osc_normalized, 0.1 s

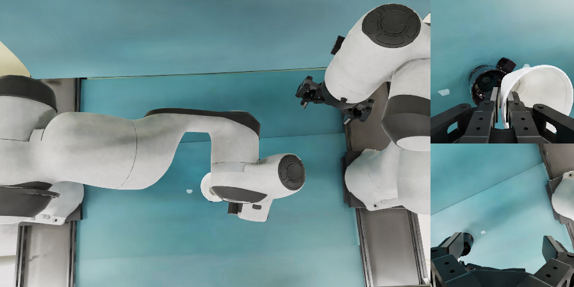R 100 -244 399, -2 -1 -100, -43 -90 2, 85. L -27 -38 156, 4 33 -94, 17 93 34, 8. Camera -157 6 1180, 24 -1 -97, -4 -100 0

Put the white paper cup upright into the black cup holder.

[0.000, 0.000, 0.000, 0.000, 0.000, 0.000, -1.00, 0.012, -0.016, 0.000, -0.006, 0.000, 0.001, 0.81]
